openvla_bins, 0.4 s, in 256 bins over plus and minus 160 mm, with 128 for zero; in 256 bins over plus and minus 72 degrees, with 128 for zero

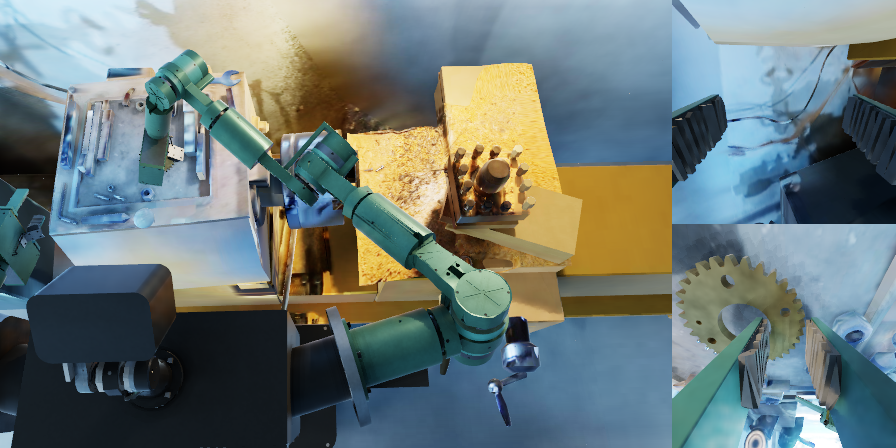R -389 -125 1074, -36 29 89, -1 95 -32, 24. L -702 -38 1154, -1 -75 66, -2 66 75, 80. Camera 1308, 1 -33 -94

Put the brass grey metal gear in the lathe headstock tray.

128 131 136 128 127 128 116 128 128 128 128 128 128 255
